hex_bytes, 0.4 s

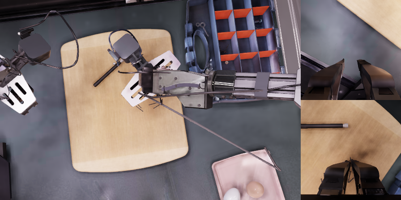R -13 857 189, -19 95 25, 74 -3 68, 0. L -290 765 142, 0 100 0, 68 0 -73, 21. Camera 888, 0 99 16, 100 0 0

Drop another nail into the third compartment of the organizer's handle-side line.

8448416D47FB7F5802FFF80080080080080080097C
